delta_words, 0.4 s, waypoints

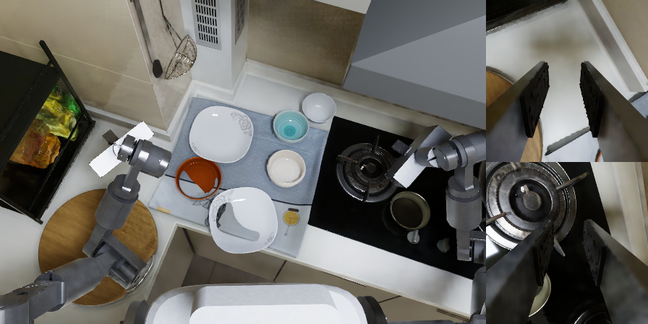R 466 1075 492, 9 91 41, 64 -37 68, 25. L -327 1077 509, -31 86 40, 73 -6 68, 25. Camera 1244, 2 92 40, 100 -2 0

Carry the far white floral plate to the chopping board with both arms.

R open 1 L right 71 down 34 away 8 tipaway 22 ccw 9 tipright 9
